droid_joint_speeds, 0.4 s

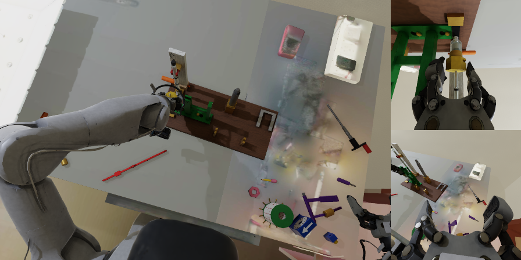R joints -92 -51 155 -122 0 -28 79, 353 -448 320, 89 37 -26, 38 -92 2, 121. L joints -49 -67 59 -102 113 -29 11, 523 172 125, 50 -4 -86, 8 100 0, 48. Camera 242 4 1031, 21 6 -98, 26 -97 0

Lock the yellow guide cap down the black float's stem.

[0.00, 0.00, 0.00, 0.00, 0.00, 0.00, 0.00, 0.00, 0.04, -0.01, 0.00, 0.01, 0.00, 0.00, -0.04, 0.98]
